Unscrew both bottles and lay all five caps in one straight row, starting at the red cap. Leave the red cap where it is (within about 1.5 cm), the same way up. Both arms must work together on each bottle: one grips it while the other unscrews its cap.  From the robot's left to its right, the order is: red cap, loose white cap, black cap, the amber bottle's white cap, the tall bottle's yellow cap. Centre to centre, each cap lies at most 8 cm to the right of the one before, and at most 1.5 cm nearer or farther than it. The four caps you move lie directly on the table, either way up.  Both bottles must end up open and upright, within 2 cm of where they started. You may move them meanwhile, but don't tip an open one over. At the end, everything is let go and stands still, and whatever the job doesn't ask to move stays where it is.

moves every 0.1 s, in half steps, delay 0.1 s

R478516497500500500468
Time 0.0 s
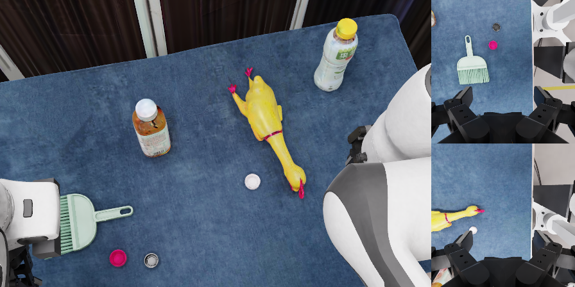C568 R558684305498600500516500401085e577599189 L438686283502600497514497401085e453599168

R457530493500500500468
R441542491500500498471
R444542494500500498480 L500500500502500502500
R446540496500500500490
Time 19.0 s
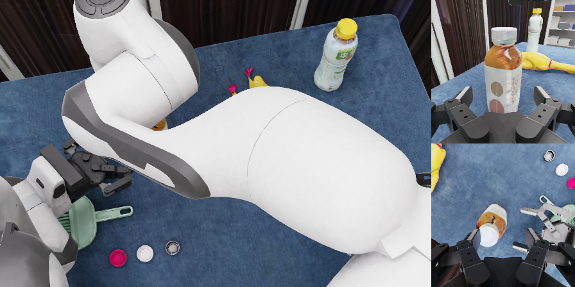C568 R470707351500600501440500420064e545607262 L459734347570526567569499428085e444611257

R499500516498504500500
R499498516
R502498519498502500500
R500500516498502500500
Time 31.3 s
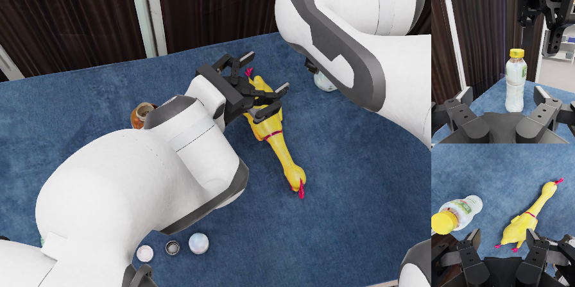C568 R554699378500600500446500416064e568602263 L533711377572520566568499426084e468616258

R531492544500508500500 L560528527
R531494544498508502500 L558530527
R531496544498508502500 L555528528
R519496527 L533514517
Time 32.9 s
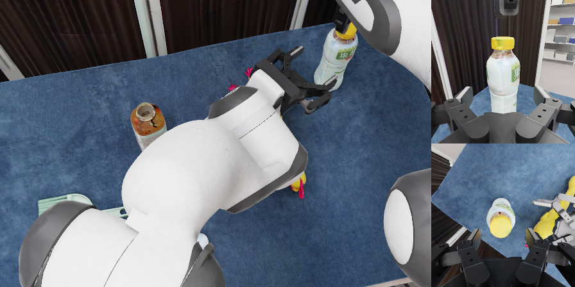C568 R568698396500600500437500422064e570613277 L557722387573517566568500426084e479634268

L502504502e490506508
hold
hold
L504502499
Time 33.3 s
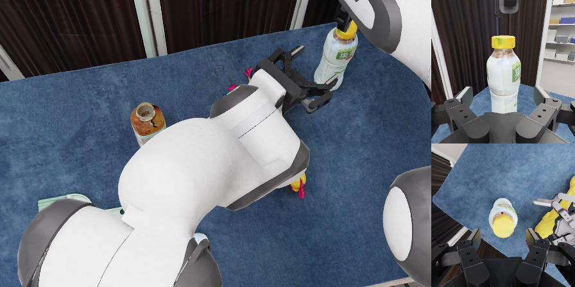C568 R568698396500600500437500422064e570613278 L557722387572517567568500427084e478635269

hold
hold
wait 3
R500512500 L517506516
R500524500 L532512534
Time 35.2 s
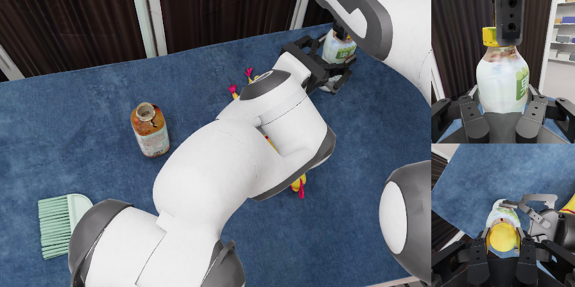C568 R568708396500600500437500423036e570615280 L569726399572517567568500427060e485653273

R498502498500456500464
R498502498500414500464
R498502498498404502490
R498500498498404502490
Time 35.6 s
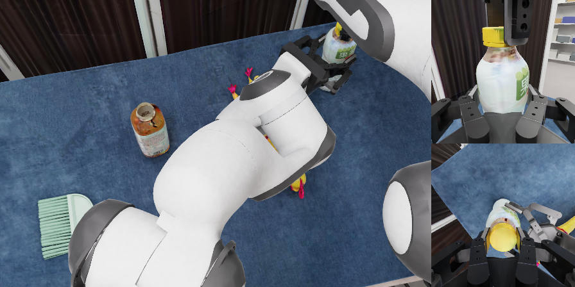C568 R568708396501600500483501401036e572615280 L569726399572517567568500427060e485653273

R497500497498404502490
R497500495498404502490
R497500493498404502490
R497500493498404502490
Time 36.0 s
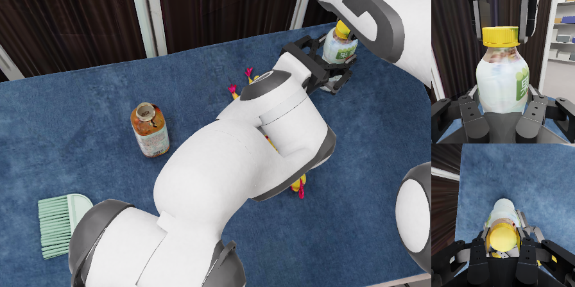C568 R568708397500600501555500416036e574615280 L569726399572517567568500427060e486653273

R497486493498436502490
R500476492498472500490
R500480492498488500490
R500482492
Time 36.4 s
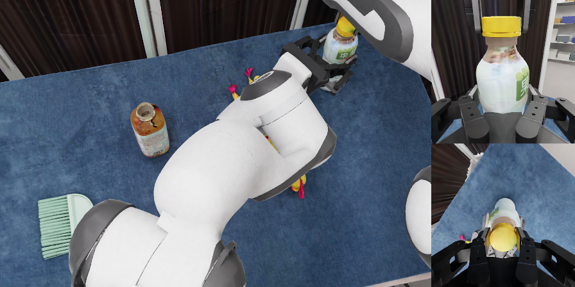C568 R568704396500600501578500438036e576615279 L569726398572518567568500427060e486653273

R501486496498498502490
R504484501
R503482503
R503484503500498500490
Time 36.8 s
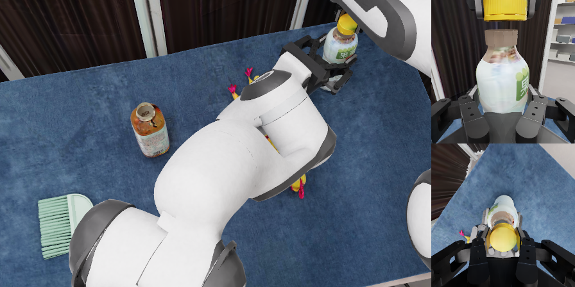C568 R568701396500600499579500438036e576614278 L569726399572517567568500427060e486653273

R503484503
R503484503 Le490500506
R503490503 Le490500506
R502496500
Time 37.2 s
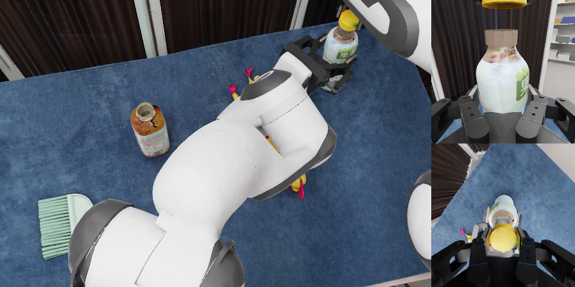C568 R568699396500600499579500439036e576614278 L569726399572517567568500427060e485654273

hold
hold
R503498503
R503498503
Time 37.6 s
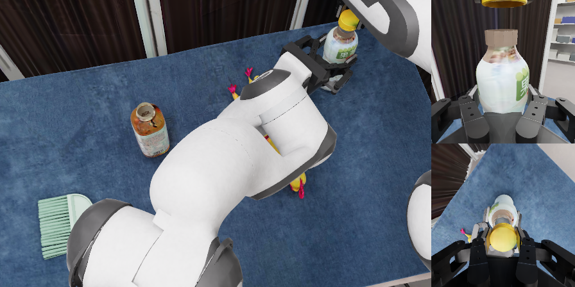C568 R568699396500600499579500439036e576614278 L570726399572517567568500427060e485654274

R503498503
hold
hold
hold
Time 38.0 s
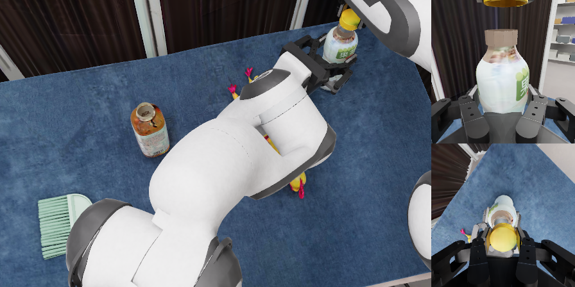C568 R568698396500600499579500439036e576614278 L569726399572517567568500427060e484654274

hold
R496500491 L498500500500500500524
R489498483500502500490 L498500498500500500524
R485498476500504500490 L498500498500500500524
R485496476502506500490 L498506498500500502517
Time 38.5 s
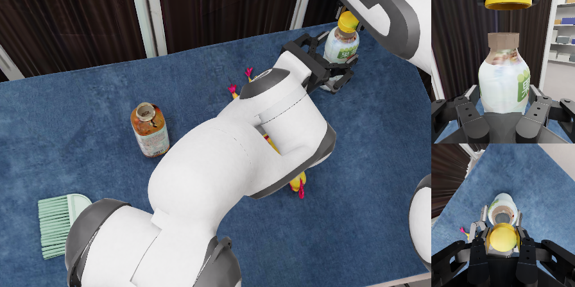C568 R566698393500600499579500438036e576612276 L569725399572517567568500427077e484652273

R487500477 L480504481498500502508
R487500477500504498490 L461494465
R487500477500506498490 L445484451
R486500479 L446486449
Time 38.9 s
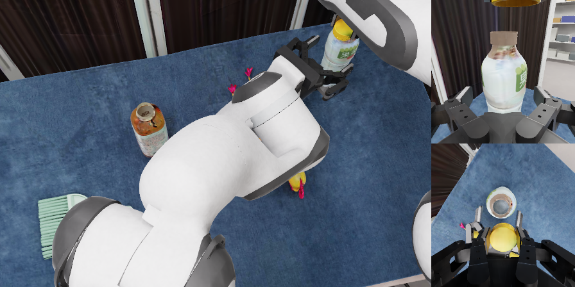C568 R563698389500600499577499436036e574609272 L563724393572518567568500427085e481644272

R487500477502504500490 L449488450
R487500477500506500490 L449486454500502502500
R485500476500506500490 L446478457497502505500
R485502476500506500490 L445476459495502505500
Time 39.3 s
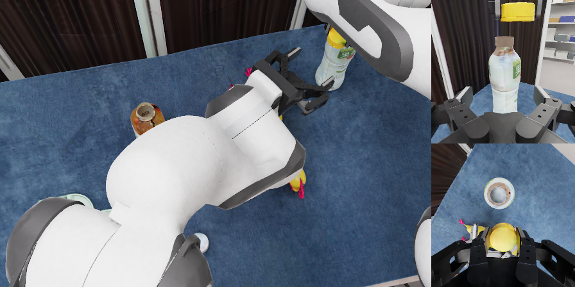C568 R560698384500600499574499433036e573606269 L552721384572520566568500426085e474630267

R485504476 L447476460493502505500
R487504475502506500490 L445478459495502505500
R487504477502506500490 L445478461494502507500
R487502475500504500490 L445478459494502507500
